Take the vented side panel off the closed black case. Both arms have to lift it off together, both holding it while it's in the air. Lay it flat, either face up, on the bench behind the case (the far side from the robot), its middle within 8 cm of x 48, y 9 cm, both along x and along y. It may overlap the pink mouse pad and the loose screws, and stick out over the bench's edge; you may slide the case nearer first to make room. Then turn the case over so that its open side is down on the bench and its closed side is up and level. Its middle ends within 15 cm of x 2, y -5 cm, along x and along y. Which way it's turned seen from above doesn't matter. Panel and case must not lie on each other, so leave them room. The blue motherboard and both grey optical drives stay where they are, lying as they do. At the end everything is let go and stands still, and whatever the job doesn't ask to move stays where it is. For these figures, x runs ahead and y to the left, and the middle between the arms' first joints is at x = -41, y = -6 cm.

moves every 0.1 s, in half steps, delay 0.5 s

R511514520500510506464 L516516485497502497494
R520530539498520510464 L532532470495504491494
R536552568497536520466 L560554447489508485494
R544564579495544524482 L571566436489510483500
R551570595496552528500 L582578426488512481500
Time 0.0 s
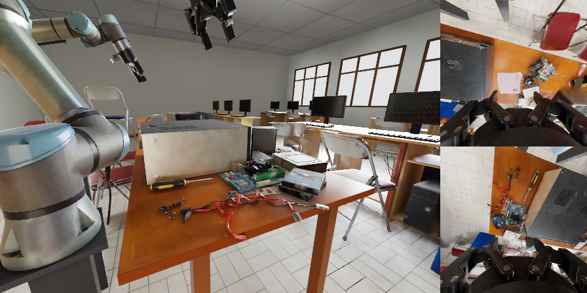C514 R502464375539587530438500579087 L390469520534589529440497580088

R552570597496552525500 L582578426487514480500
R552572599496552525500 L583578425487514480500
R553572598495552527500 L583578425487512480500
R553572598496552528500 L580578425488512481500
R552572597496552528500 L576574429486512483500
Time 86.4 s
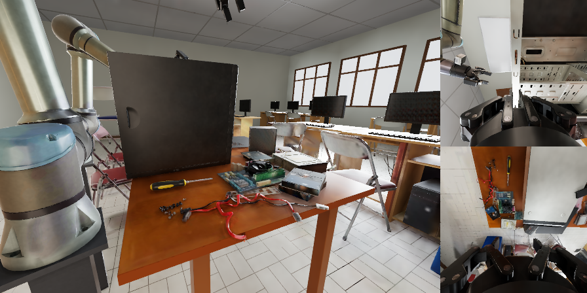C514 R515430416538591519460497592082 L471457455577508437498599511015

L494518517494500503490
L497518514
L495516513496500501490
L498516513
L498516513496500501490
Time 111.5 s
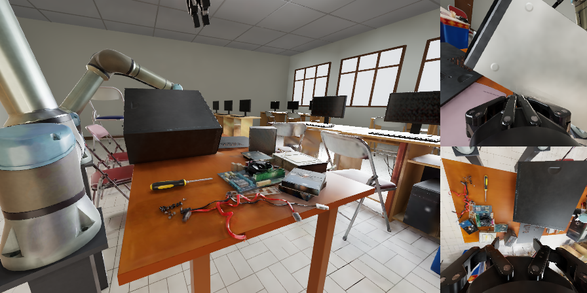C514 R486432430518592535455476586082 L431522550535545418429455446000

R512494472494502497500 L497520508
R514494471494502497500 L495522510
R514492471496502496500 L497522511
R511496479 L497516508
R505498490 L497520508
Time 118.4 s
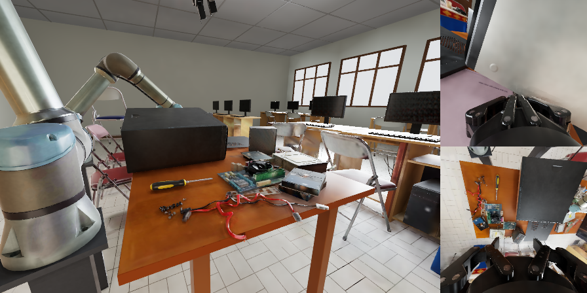C514 R492429418524592530455483588082 L438554534535545418429456446000

L509506478504504493500
L508506476504504493500
L509506478504504493500
L509508475506504492500
L509506478504504493500
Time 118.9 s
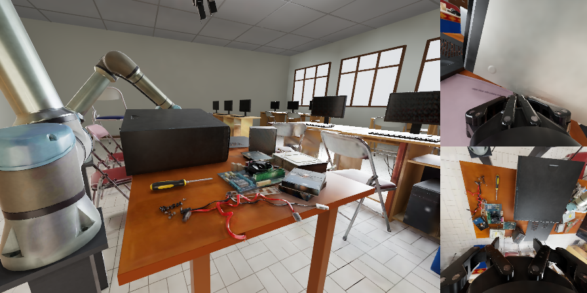C514 R492429418524592530455483588082 L440555528535546418425461446000

L509506478506506492500
L509506478506506492500
L511506476506506492500
L509506480504504493500
L508506482504504493500
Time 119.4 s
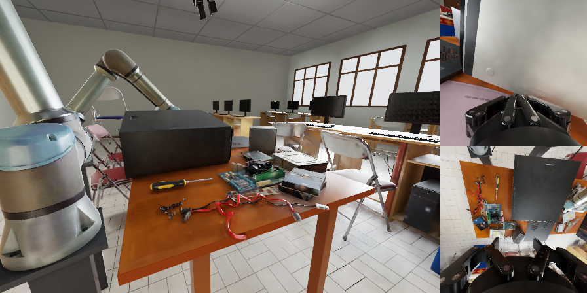C514 R492429418524592530455483588082 L442557522535547419421467447000

L506506480506506492500
L506504486504504493500
L506504486503504494500
L505504487503502494500
L506504486503504494500
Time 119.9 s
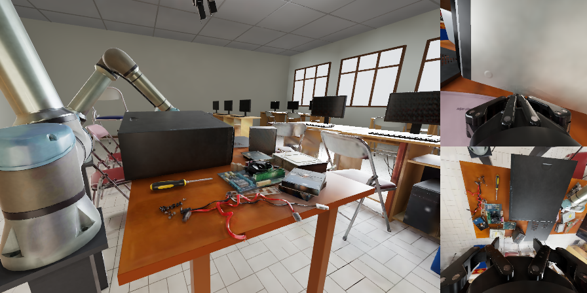C514 R492429418524592530455483588082 L444558517534548419418474449000

L505504487503504494500
L506502489
L503502492
L503502494503500497500
L503504494502502496500
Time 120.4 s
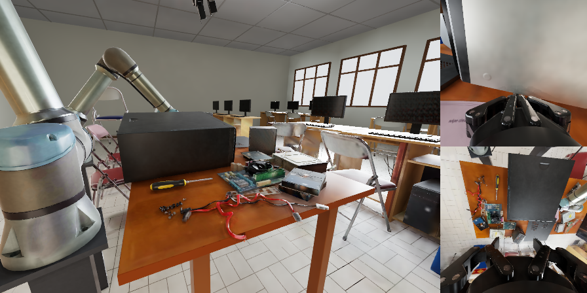C514 R492429418524592530455483588082 L446559514534549420415480451000

L504504493
L504504493500502497500
L502504493
L500504494501502499500
L502504496
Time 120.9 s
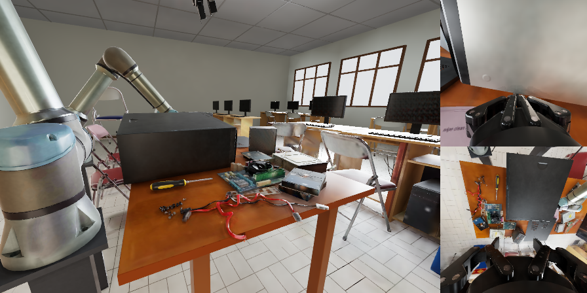C514 R492429418524592530455483588082 L446560512534550420414483453000

L503504497
L503504497501500499500
L503506497
L500508497500502497500
L500506497
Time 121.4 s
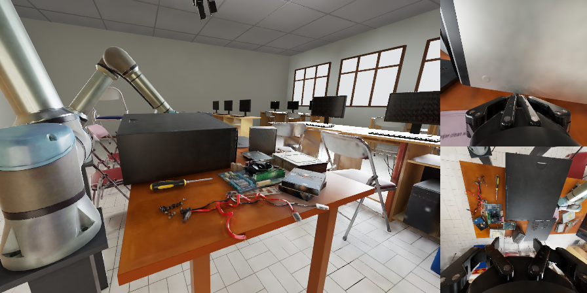C514 R492429418524592530455483588082 L447560510534550420413485454000

L500506497
L501506499
L501508499501500499500
L501510499
L501508499
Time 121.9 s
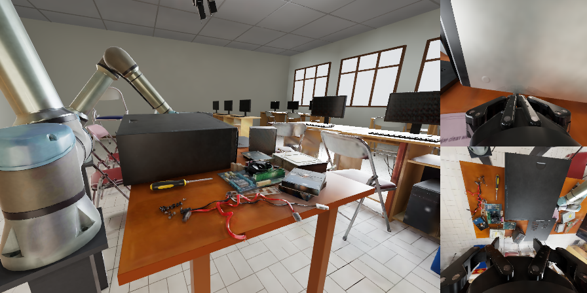C514 R492429418524592530455483588082 L447561509534550420412487454000

L500506500
hold
hold
hold
hold
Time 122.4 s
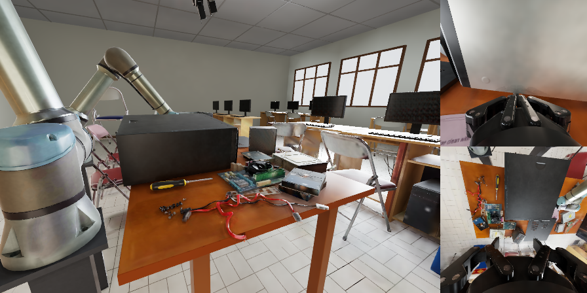C514 R492429418524592530455483588082 L448562509534550420412488455000

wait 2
L497500508
L494500514
L491500520
L491500520
L492500521
L492500521
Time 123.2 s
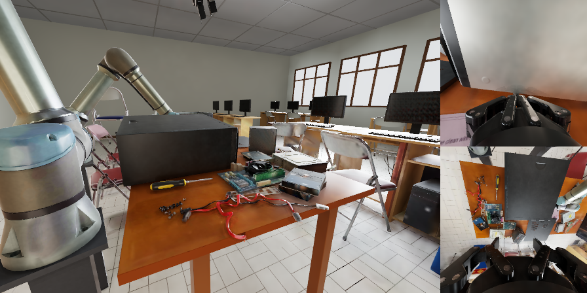C514 R492429418524592530455483588082 L448563509534550420412488455000

L494500520
L491500520
L488504519
L488504519
L485494531
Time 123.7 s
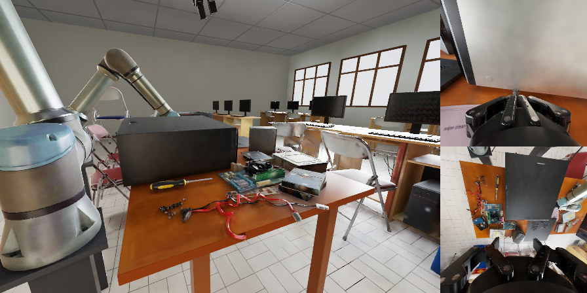C514 R492429418524592530455483588082 L446563513534550420412488455000

L482482542
L479470547501500501540
L479462545504500502540
L480442543510500505540
L480426543514500506540
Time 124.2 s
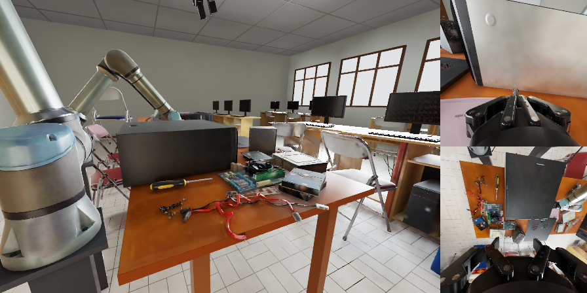C514 R492429418524592530455483588082 L444562518534550420412488455000

L482406542520500509540
L480400540522500509540
L483392535524500511533
L485390531522500509519
L488388522520500509507
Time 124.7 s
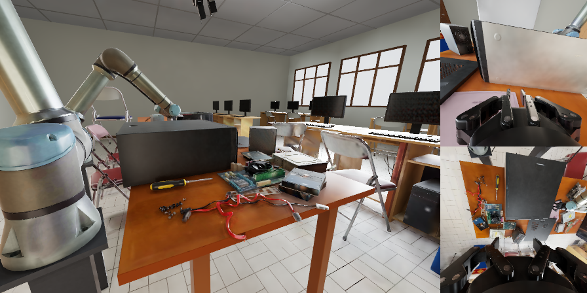C514 R492429418524592530455483588082 L440554527533553422412488454034

L491388517518500508500
L493394512518500508500
L494398511518500508500
L494416508514500506500
L496432507511500506500
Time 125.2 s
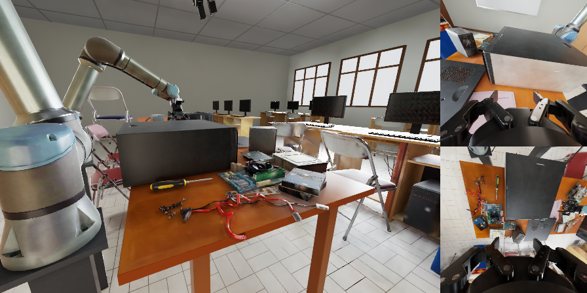C514 R492429418524592530455483588082 L437530536529568432413490452087

L496464504506500503500
L499484501
hold
hold
hold
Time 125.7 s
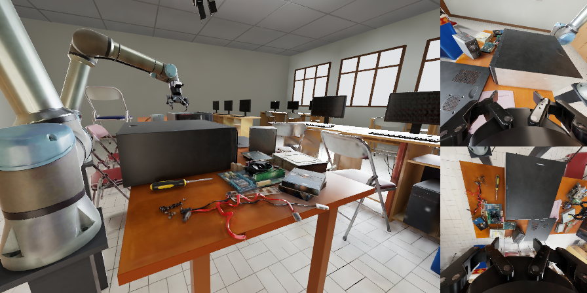C514 R492429418524592530455483588082 L435508539525577442413491451087

hold
hold
hold
hold
hold
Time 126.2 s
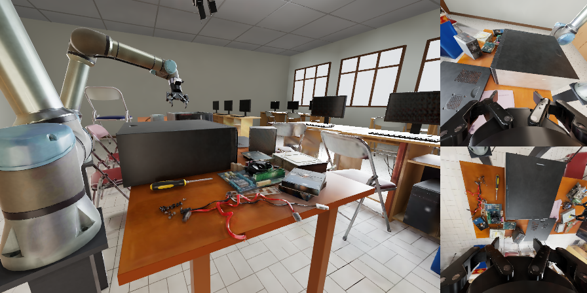C514 R492429418524592530455483588082 L435504539524579443413491451087

hold
hold
hold
hold
hold
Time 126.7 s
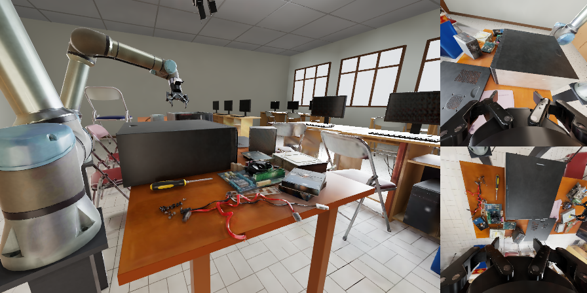C514 R492429418524592530455483588082 L435504539524579443413491451087

done
